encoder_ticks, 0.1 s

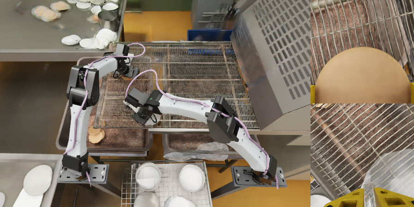R joints 64 141 122 -48 4 8, 257 138 41, 24 31 -92, 82 -57 2, 9. L joints -14 138 108 -31 -1 -1, 554 228 13, 46 -10 -88, -22 -97 0, 84. Camera -160 38 845, 52 3 -85, 2 -100 -2
2782,3657,3433,1507,2098,2143,9,1884,3622,3273,1696,2039,2031,84

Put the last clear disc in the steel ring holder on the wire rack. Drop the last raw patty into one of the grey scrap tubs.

2778,3557,3462,1464,2086,2134,2,1885,3599,3300,1677,2039,2032,81
